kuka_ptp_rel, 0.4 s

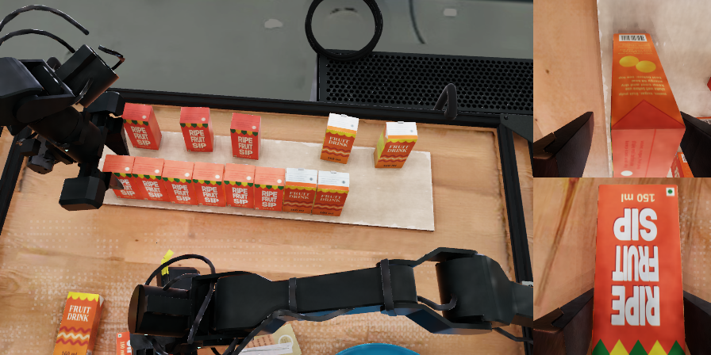R joints 5 142 113 -31 -4 -7, -62 122 19, -12 49 -87, 98 22 -1, 46. L joints 46 87 55 -44 14 -136, 187 221 90, -1 -34 -94, 100 0 -1, 50. Camera -160 -30 848, 42 2 -91, 8 -100 1

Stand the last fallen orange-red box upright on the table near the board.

R: PTP_REL {A1 -0.06, A2 -1.57, A3 3.22, A4 -5.05, A5 0.25, A6 -0.59}
R: GRIP(29.2)
L: PTP_REL {A1 2.19, A2 -3.70, A3 4.87, A4 -9.13, A5 0.53, A6 2.21}
L: GRIP(50.3)
